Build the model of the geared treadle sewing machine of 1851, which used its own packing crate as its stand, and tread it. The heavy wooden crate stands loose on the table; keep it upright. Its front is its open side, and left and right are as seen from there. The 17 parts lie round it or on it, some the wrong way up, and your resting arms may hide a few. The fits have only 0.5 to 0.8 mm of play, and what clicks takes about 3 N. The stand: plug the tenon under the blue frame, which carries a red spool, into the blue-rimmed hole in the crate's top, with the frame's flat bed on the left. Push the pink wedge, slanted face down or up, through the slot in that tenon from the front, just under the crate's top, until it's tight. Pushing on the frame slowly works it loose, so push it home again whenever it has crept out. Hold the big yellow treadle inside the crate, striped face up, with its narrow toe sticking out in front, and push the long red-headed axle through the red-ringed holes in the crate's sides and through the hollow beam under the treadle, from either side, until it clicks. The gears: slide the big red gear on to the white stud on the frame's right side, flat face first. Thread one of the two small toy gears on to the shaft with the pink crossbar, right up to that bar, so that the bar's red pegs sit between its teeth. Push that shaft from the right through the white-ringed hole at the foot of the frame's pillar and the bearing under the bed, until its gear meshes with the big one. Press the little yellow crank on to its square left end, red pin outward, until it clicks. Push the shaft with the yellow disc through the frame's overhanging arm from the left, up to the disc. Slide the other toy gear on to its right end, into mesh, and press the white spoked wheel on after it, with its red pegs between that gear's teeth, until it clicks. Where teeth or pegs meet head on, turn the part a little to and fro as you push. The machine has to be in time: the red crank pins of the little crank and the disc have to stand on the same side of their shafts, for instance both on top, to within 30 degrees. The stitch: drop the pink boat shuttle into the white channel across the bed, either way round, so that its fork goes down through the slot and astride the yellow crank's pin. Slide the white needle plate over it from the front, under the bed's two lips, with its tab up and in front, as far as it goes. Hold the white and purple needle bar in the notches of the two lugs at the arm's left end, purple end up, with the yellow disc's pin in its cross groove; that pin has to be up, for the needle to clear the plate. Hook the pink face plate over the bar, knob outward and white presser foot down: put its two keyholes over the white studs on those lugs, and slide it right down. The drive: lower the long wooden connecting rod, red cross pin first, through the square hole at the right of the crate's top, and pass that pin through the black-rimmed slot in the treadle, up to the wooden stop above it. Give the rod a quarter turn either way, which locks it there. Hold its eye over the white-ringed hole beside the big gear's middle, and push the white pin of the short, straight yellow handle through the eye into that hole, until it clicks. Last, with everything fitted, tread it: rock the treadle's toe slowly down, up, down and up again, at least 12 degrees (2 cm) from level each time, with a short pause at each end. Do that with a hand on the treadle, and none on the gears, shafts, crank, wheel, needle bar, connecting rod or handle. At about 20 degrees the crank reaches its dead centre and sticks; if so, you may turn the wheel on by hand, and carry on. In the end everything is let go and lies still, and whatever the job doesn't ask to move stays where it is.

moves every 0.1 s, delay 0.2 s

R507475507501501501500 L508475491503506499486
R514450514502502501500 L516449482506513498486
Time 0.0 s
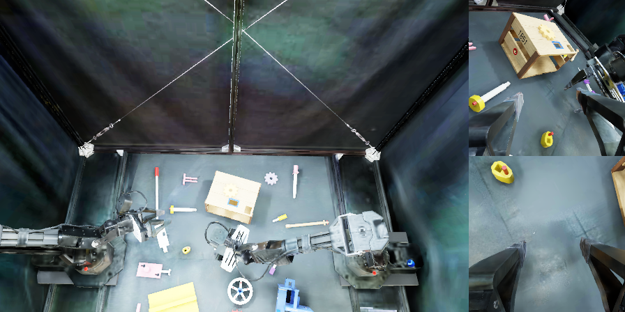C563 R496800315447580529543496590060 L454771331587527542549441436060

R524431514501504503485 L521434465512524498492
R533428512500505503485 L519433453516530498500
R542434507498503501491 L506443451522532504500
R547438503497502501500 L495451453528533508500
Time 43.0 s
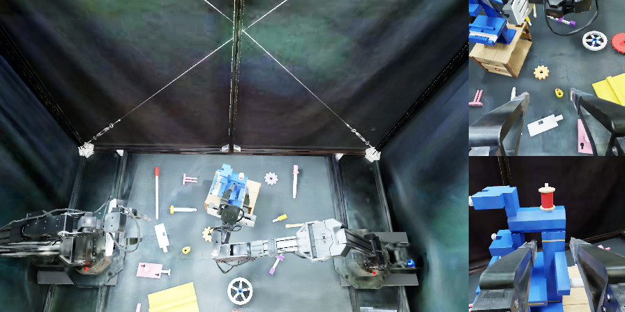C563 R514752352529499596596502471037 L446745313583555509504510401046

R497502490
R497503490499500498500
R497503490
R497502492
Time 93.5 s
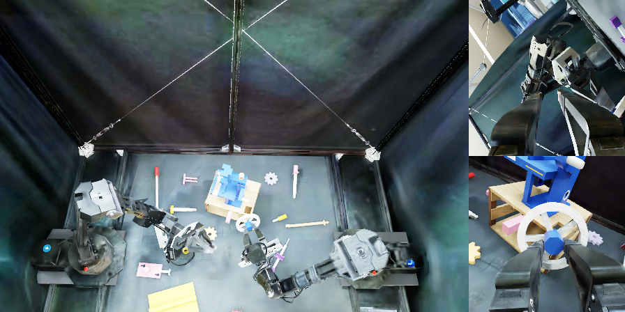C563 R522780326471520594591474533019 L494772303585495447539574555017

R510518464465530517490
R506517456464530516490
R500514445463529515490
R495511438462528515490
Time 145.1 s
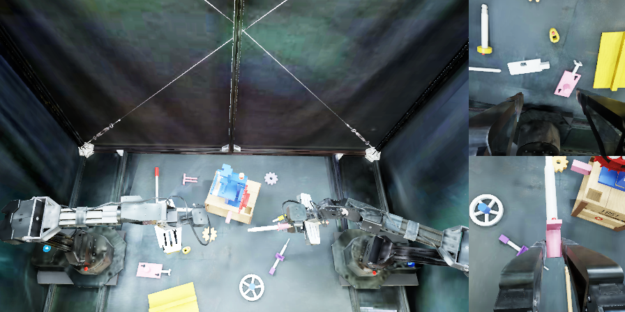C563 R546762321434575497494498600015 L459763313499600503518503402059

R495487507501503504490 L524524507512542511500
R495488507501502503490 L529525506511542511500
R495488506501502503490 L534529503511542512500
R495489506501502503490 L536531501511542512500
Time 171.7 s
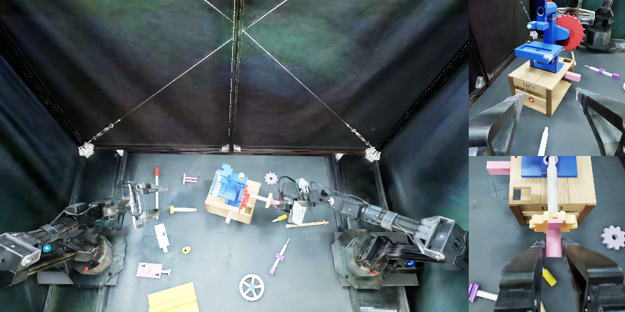C563 R543777346431569521527497596015 L455761343597507523523498403059

R495500502
R495500501
R495499501
R496499501
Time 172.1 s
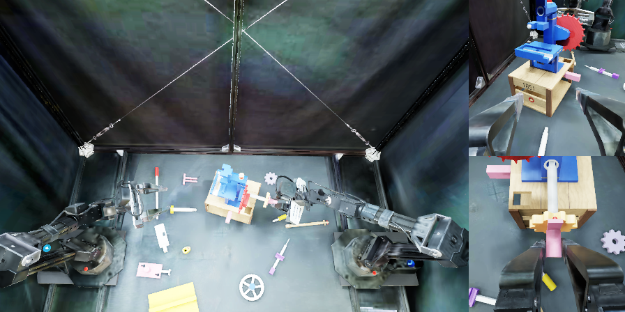C563 R541777347431569521526497596015 L455761343597507523523498403059

R495500502
R494500502
R495499501
R495499502
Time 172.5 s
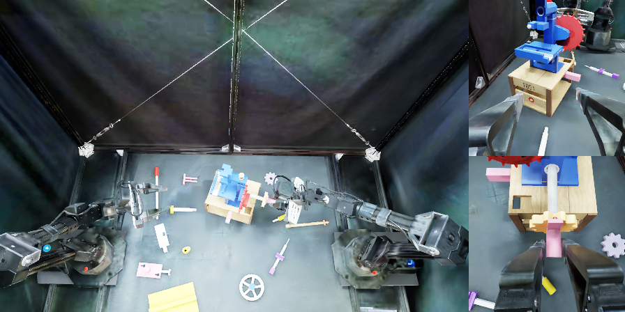C563 R539777347431569521526496597015 L455761343597507523523498403059

R493499502
R493499503
R493499502
R492499503
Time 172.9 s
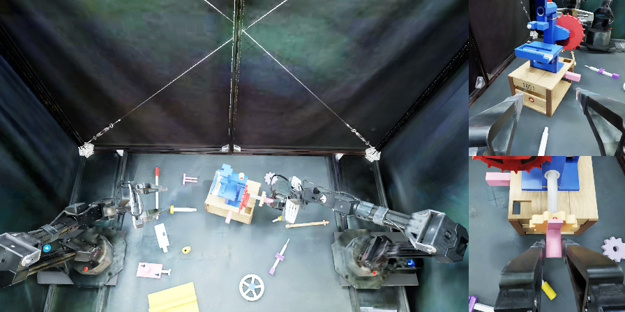C563 R537777348431569521526497597015 L455761343597507523523498403059

R493499502
R493499502
R493499502
R493499502
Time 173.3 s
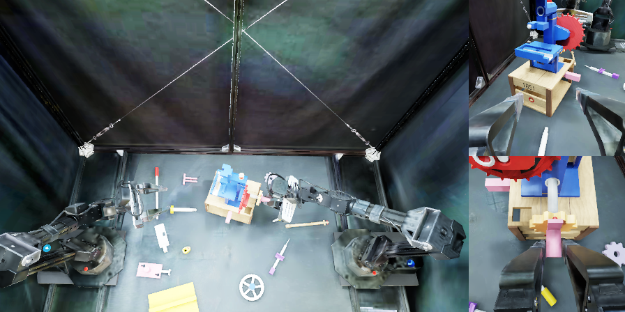C563 R535777348431569521526497597015 L455761343597507523523498403059

R493499502
R493499503
R493498502
R494498502
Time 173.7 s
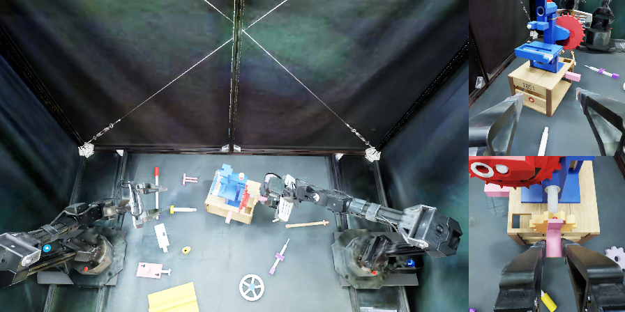C563 R532777349431569521526497597015 L455761343597507523523498403059

R495499502
R496499502
R496499501
R495499502
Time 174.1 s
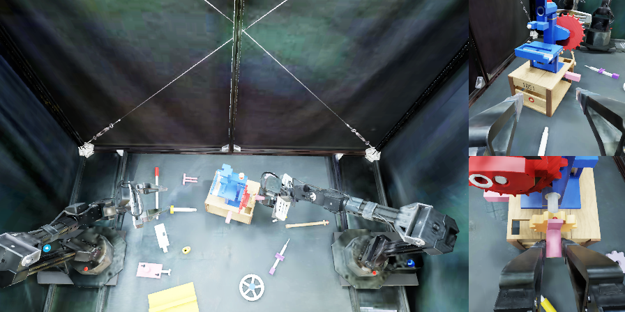C563 R530777350431569521526497597015 L455761343597507523523498403059

R494499502
R495499502
R495499501
R495499502
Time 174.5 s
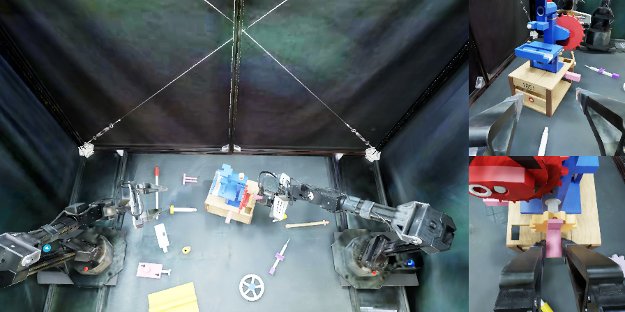C563 R528777350431569521526497597015 L455761343597507523523498403059

R495499502
R496498501
R497498501
R497498501
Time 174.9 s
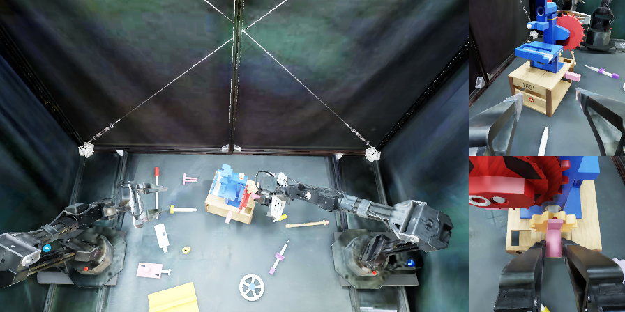C563 R527777351431569521526497597015 L455761343597507523523498403059

R496499502
R495499502
R496498501
R497498501
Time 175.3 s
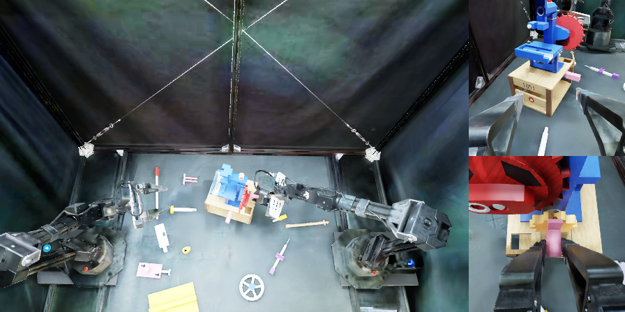C563 R525777351431569521526497597015 L455761343597507523523498403059

R497498501
R497498501
R497498501
R497498502
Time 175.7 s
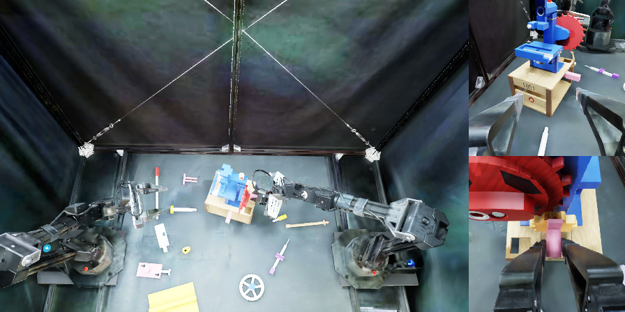C563 R524777352431569521526497597015 L455761343597507523523498403059

R498498501
hold
R500500500
R500500500
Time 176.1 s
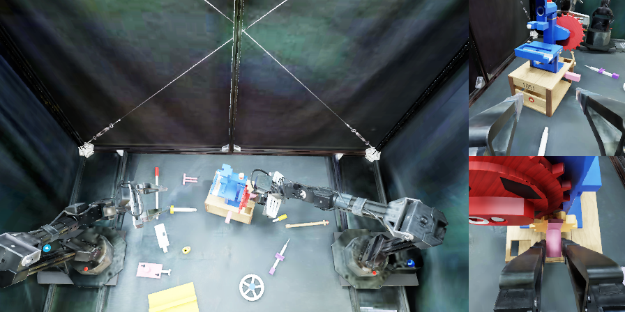C563 R523777352431569521526497597015 L455761343597507523523498403059

hold
R501499500
R502499500
R503498500
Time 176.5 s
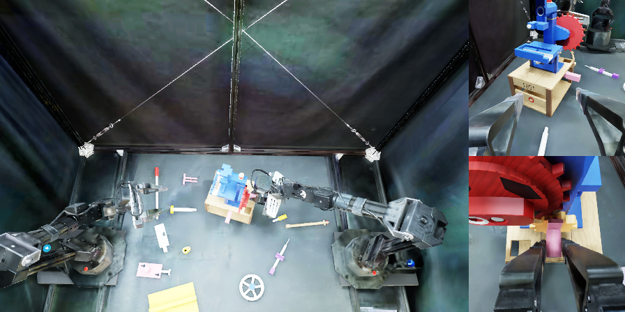C563 R523777352431569521526497597015 L455761343597507523523498403059

R503497500
R504497499
R504497499
R504497499
R504497499
R504497499
R504498499
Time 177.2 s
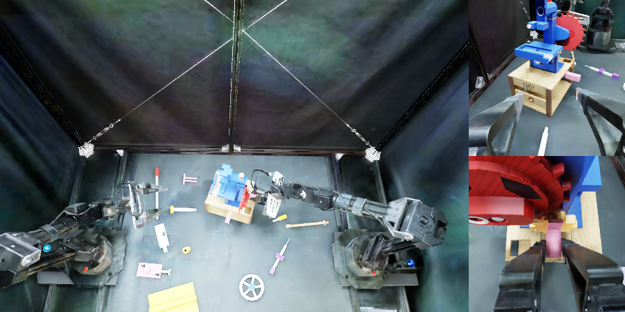C563 R523777352431569521526496597015 L455761343597507523523498403059

R502498500
R501498500
hold
hold
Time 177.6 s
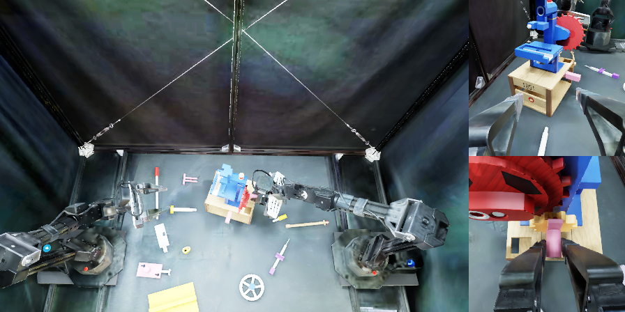C563 R524777351431569521526497597015 L455761343597507523523498403059

hold
R499498501
R499498501
R499498501
R499498501
R498499501
R498499501
R497500501
R497500501
R496501502
R496501502
R496501502
R496501502
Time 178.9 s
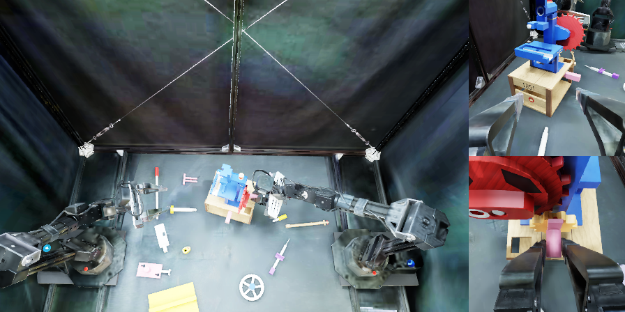C563 R524777351431569521526497597015 L455761343597507523523498403059

R496501502
R497501502
R498502501
R499502501
hold
